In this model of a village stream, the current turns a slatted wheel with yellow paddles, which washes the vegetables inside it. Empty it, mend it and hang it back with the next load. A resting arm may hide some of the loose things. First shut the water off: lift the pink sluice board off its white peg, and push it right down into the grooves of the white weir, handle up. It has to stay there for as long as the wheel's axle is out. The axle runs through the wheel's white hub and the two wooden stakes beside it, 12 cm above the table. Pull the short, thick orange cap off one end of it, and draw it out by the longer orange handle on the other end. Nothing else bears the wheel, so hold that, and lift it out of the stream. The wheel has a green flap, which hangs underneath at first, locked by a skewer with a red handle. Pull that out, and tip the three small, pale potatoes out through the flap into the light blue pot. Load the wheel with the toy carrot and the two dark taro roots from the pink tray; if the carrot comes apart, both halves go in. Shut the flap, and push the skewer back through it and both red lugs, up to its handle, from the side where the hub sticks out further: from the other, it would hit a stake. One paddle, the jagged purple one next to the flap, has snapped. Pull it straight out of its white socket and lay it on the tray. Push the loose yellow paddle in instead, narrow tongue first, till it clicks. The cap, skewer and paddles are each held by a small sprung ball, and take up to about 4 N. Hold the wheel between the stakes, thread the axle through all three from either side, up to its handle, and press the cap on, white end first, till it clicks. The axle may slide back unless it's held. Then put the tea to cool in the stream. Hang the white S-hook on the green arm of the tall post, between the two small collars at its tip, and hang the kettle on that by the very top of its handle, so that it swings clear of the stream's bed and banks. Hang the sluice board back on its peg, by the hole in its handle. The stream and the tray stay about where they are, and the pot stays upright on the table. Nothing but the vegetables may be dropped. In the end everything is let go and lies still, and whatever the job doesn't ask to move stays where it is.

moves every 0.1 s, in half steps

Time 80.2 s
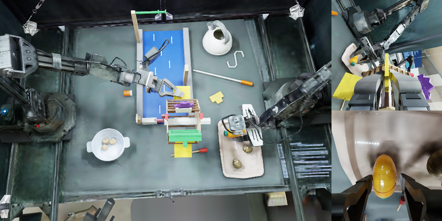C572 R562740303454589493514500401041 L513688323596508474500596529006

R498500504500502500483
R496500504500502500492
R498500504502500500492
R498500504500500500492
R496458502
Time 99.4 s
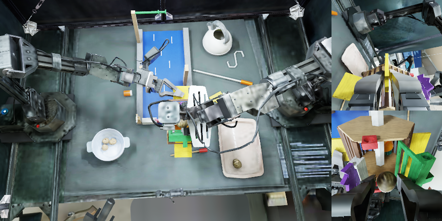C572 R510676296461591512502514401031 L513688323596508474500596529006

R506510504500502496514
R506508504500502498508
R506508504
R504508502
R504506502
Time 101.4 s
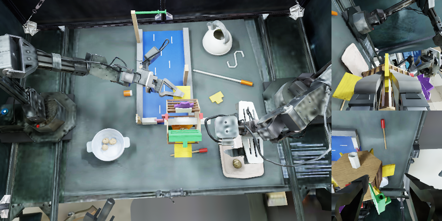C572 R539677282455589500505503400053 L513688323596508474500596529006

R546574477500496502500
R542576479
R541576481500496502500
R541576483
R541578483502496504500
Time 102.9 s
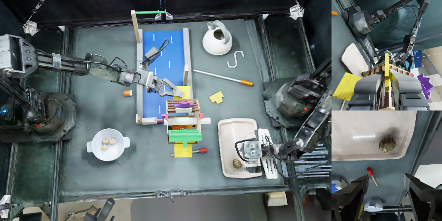C572 R562720275448586496503497400053 L513688323596508474500596529006

R518548495506496500500
R518544497508496499500
R516538499508496499500
R514534501506496498500
R514532501506496498500
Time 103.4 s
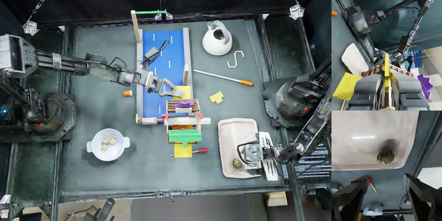C572 R565726274448585496503498400053 L513688323596508474500596529006

R512530501506496500500
R514528501506496500500
R512528501508496499500
R510522503508498499500
R508518505506498498500
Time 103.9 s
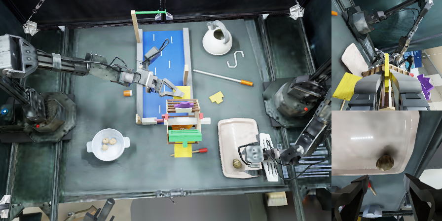C572 R566729274448585497503498400053 L513688323596508474500596529006

R506516504506498498500
R506514504506496498500
R506514504506498498500
R506514504506498498500
R504510502506498500500
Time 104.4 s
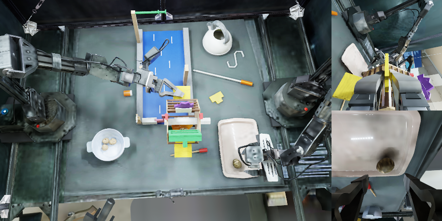C572 R566730274448585497504499400053 L513688323596508474500596529006

R502506502
R502504502
hold
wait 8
R488518499
R476538496
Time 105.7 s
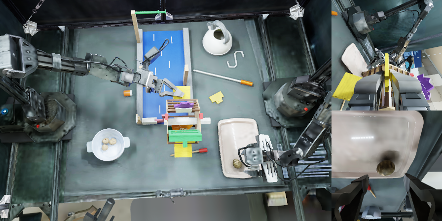C572 R566732274448585498505501400053 L513688323596508474500596529006

R468552500
R464554503
R476534504
R486516503
R494504504500500500469
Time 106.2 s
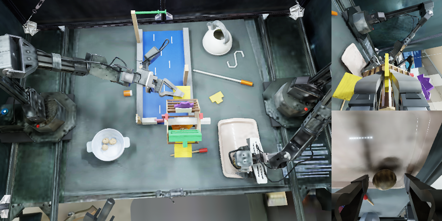C572 R561740273448585498505501400047 L513688323596508474500596529006

R496500504500502500469
R496500504498502500481
R496500504498502500488
R496500504500502500488
R498500504500502500488
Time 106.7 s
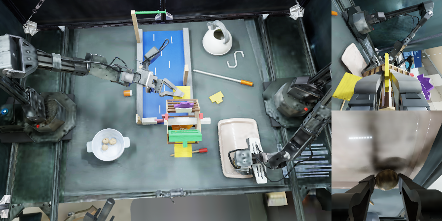C572 R561740273448585498505500400034 L513688323596508474500596529006

R494458502
R494418502
R477384484496504506490
R464372467489504507490
R451370460487506509490
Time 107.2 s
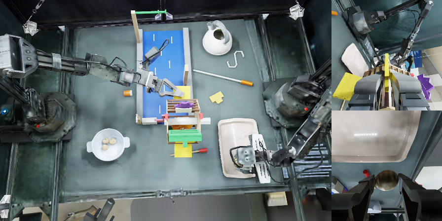C572 R557723273447584499503501400034 L513688323596508474500596529006

R445368460487506509490
R440366464489506509490
R438364469491506507490
R436362475492506505490
R435362483492506503490
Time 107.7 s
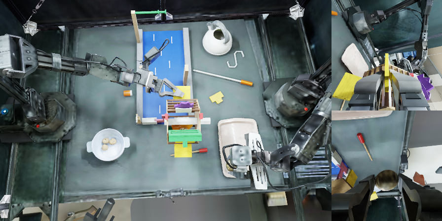C572 R544697268444583498498497400034 L513688323596508474500596529006

R430366491494506502490
R428372497494506502490
R423376505496504500490
R419380512
R414388526498500498490
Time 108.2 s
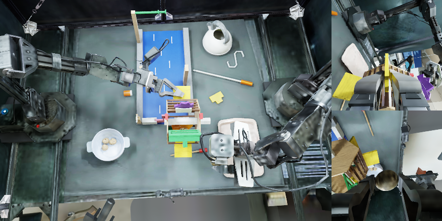C572 R528673270446584500495497400034 L513688323596508474500596529006

R409396538500498498490
R420426546504498496490
R434452551506498494490
R444466550506496494490
R464472531
